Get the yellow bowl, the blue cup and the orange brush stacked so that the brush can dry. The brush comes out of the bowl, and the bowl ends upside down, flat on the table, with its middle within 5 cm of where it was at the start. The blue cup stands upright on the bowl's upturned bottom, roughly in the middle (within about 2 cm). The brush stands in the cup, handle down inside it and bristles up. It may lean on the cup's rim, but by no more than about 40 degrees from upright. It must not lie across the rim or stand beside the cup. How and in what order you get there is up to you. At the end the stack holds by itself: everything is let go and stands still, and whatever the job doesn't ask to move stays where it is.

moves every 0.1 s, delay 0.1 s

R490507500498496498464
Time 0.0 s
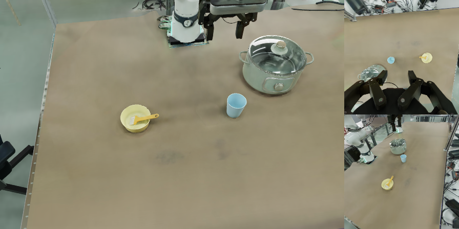C555 R537639410503600503400503495064e519580526

R479513500497491497464
R468522501495487495465
R461527504494485494472
R459528507493484493479
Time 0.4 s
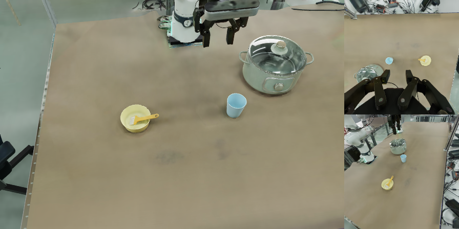C555 R531643409504600501401504487046e519579527

R470521509494487494486
R473521510494487494492
R474523509494486494500
R470527508493485493500
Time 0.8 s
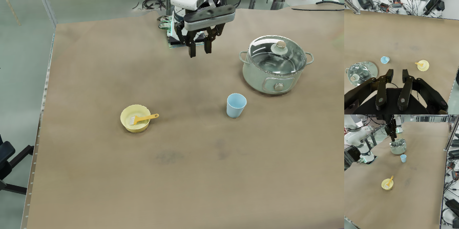C555 R520651409509600497404508473028e516579531

R475522507494488494500
R474523507494488494500
R473523506493486493500
R470526506492484493500
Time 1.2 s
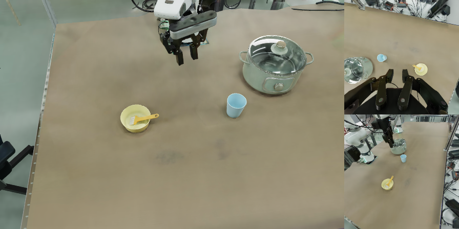C555 R511659409514599494409510461028e515579533

R476521506493488494500
R475522505493488494500
R475524504493486494500
R471528503492484493500
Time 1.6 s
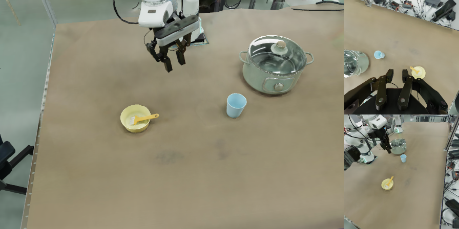C555 R502666411520598491415513449028e513579533

R476523501494488495500
R474526500494488495500
R474528498493487495500
R471531498492485494500
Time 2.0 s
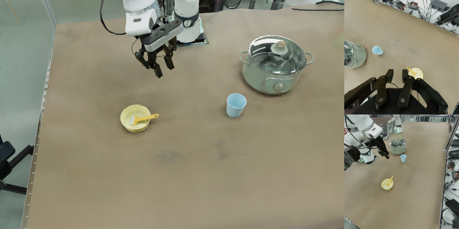C555 R494674412526596490423514437028e511579531

R475526498494488495500
R474527498494488495500
R474528496493486495500
R470531495492485494500
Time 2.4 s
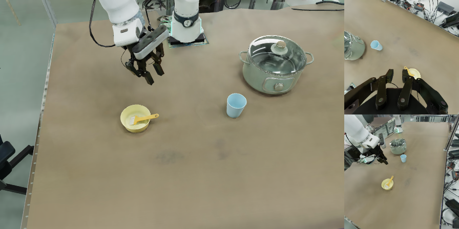C555 R486683413532594489433514427028e509580526

R474525495493488495500
R472526494493488495500
R472527492493486495500
R470530492493485495500
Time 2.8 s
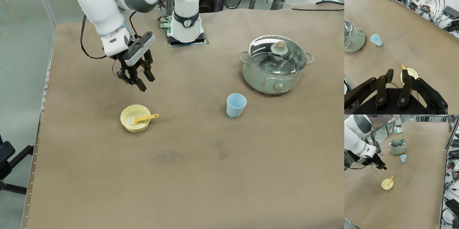C555 R478692413538592488443512419028e507582519

R476524493494488495500
R476526494495487494500
R477527494494485493500
R474531494494484493500
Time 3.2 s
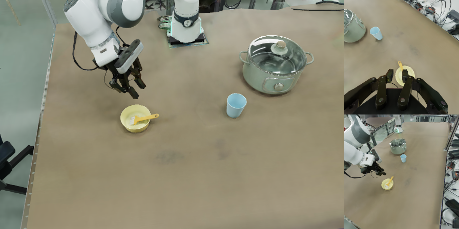C555 R471701413542590488454509412028e503586510

R479525494495487494500
R480528494495487494500
R483529493494486493500
R485530492494485492500
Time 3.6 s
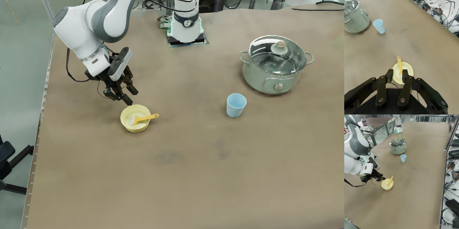C555 R464711414547588490466507406028e499592502

R486528492494487493500
R491525492494488493500
R496520491495490494500
R499514491495491494500
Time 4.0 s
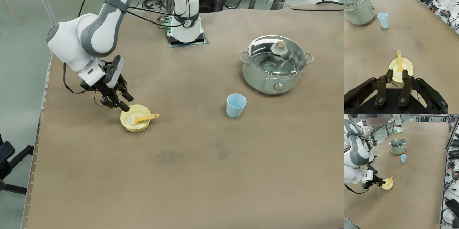C555 R459721414551586492478504403028e494599495

R501510491495493495500
R501506492496494495500
R502503494496495495500
R503502494497496495500
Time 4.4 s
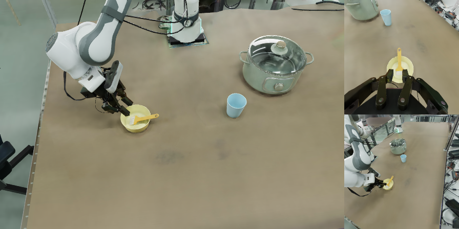C555 R459726413553584494485503401028e491602491

R504502494497497495500
R505503494497497496500
R505502495497498496500
R504499495497498496500
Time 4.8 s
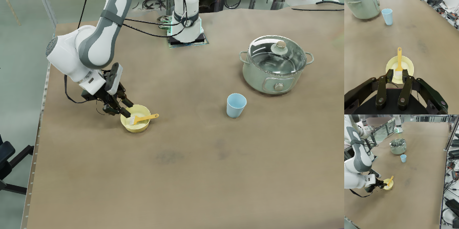C555 R459728413554584495487502401028e490604490

R503497495497499496500
R502496495497499497500
R502495495497499497500
R502495495497499497500
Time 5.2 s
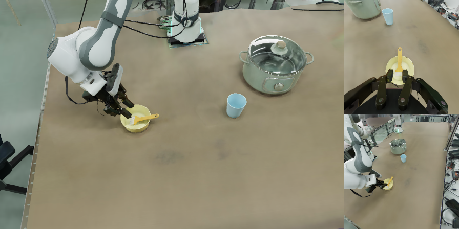C555 R460729413555584495488502401028e490605490

R502495495498500497500
R501495495498500497500
R501495495498500497500
R501495495498500497500
R502495495498500497500
R502495495498500497500
R502496496498499497500
R502497497498499497500
R502497497498499497500
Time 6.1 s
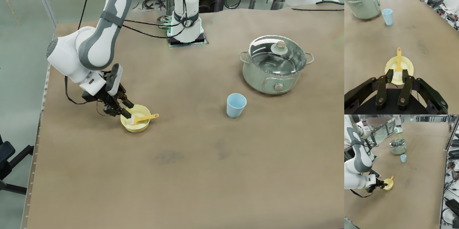C555 R460729412555583494488501401028e490605490

R502497498499499497500
R502497498499499497500
R502497498499499497500
R502497498
R502497498
R502497498
R502496498
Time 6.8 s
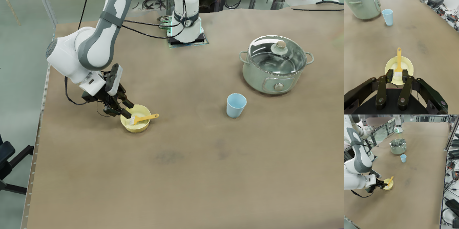C555 R460729412556583495488501401028e490605490

R501497498
R500498498
R501499498
hold
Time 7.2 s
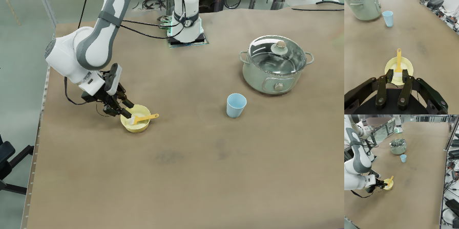C555 R460728412557582494489501401028e489605490

hold
hold
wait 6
R506508500
R512516500
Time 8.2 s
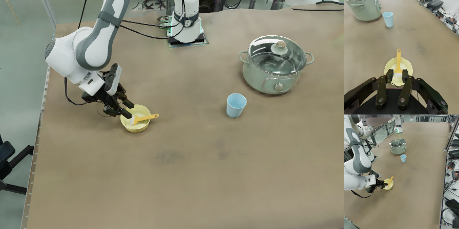C555 R461728411557582494489500401028e489606489

R516523500500501501500
R516526500
R514526501
R512522502499501503500
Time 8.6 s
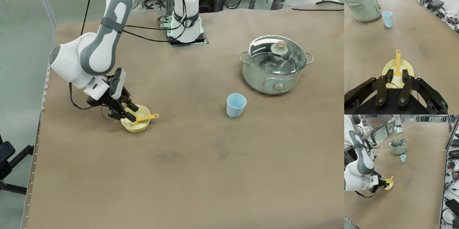C555 R464732410559580494489501401028e489607488

R509517502499501503500
R507514502499501503500
R506512502500501503500
R506512502500501504500
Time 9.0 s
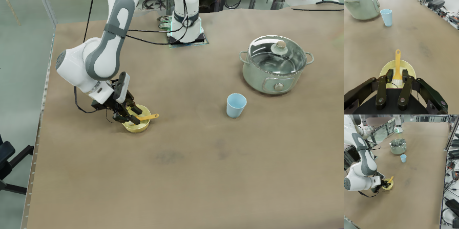C555 R468737410560580494489501401028e489608487

R506512502500501504500
R505512502499501504500
R504511502499501504500
R502509502500501504500
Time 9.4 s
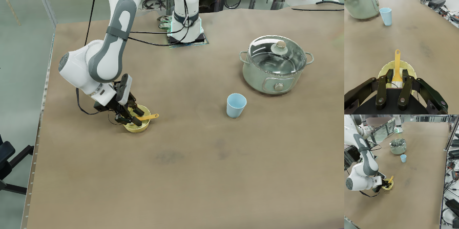C555 R469740410560580494489501401028e489609486

R501506503500501503500
R501505503500501503500
R500504502500501503500
R500504502500501503500
R500504502500501503500
R500504502500501503500
R500504503500501504500
R501504503500501503500
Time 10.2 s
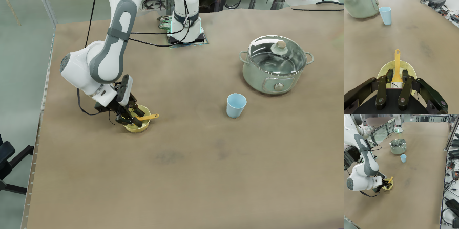C555 R470741410559580494488501401028e489609486

R502502503
R501500503
R500499502
R499499502
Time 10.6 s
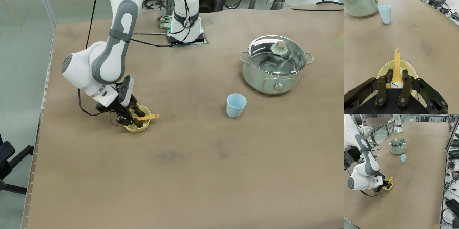C555 R470742410558581494488501401028e490609486

R500498502
R500498502
R500498502
R500498502
R500498502
R501497503
R500497502
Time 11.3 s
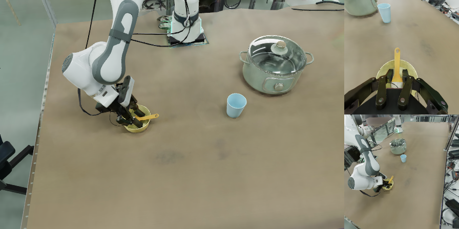C555 R470742410558581493488500401028e490609486

R500497502
R500498502
R499498502
R499498502
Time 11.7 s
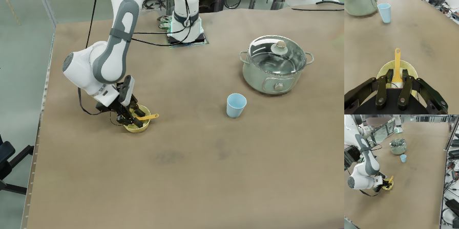C555 R470742410557582493488500401028e490608486

R499498501
R500498501
R500498501500500501473
R500498501500500501473
R500498501500500500475
R499498502500500500481
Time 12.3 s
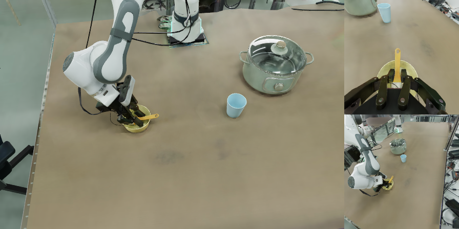C555 R470742410557582493488500401017e490608486

R499499502500500500487
R499499502500500500487
R499499501500500500487
R499499501
R499499501
R499499501
R499499501
R500489502501500502490
R501479501501500504490
R507461503503501510490
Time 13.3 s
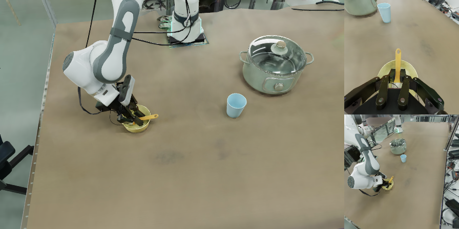C555 R470741410557582493488500401014e492607487

R513447505505502516490
R523441509507503522490
R531439513508504526490
R539445517508504527490
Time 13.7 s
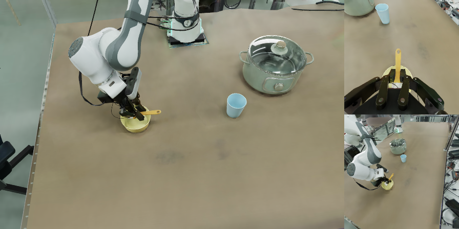C555 R473728409544590495486501401014e500598494

R543451519508504528490
R545459520507505528490
R544464519506505528490
R541470517505505527490
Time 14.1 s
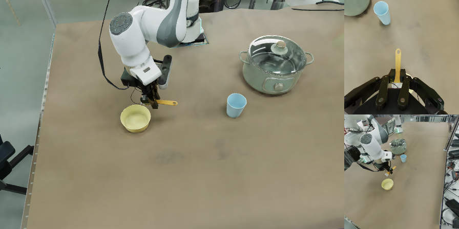C555 R487713412518598503482506402014e511586508

R538475514505505525490
R529480510503505521490
R528483509504505521490
R528483510505505522490
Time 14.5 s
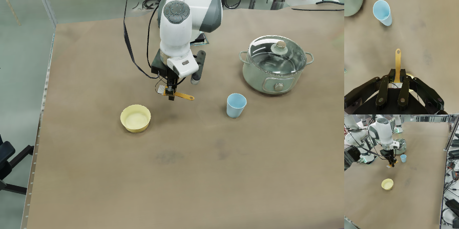C555 R502707416495600507478506403014e516582517

R526484508505504521490
R529483506505504522490
R530482504505505523490
R526482500504505522490
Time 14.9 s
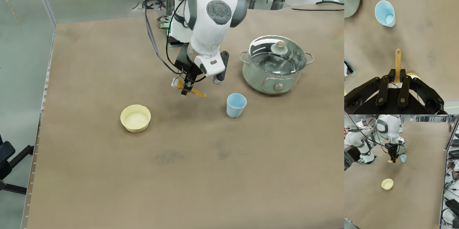C555 R513704421478597513475507403014e520582519

R528485497504505523490
R530488495504505524490
R527491493503504523490
R530493492503504524490
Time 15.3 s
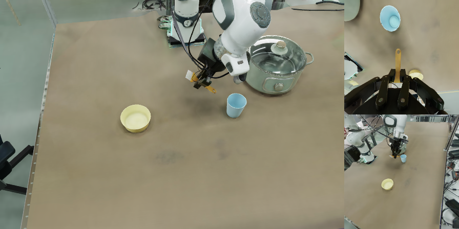C555 R525701425462591518471507405014e525583516

R532494492504505525490
R529494490503505524490
R533496489503504524490
R532498489502504524490
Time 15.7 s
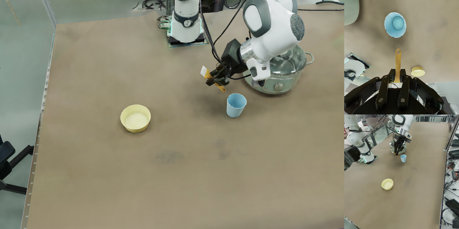C555 R536700428446581524468507406014e534587509

R531498489502504523490
R522498487501503518490
R518499485500503516490
R514499485499503514490
